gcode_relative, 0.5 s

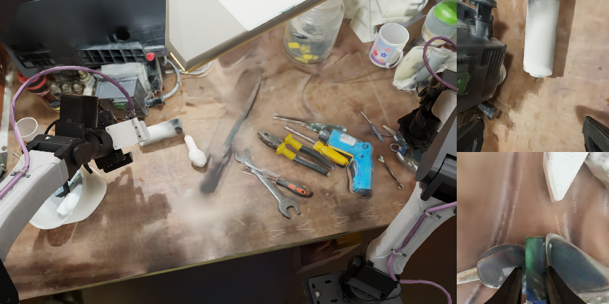R 313 -594 32, 5 -24 -97, -98 -22 0, 17. L 418 153 135, 51 -26 -82, -86 -22 -46, 74. Camera -18 -19 857, 44 -9 -90, -20 -98 0

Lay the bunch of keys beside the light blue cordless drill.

T1 G91 G1 X-0.3 Y0.3 Z0.0 A-0.3 B-0.1 C0.0 S30.3
T2 G91 G1 X6.0 Y-3.9 Z-6.5 A-0.1 B-0.8 C-4.2 S73.9
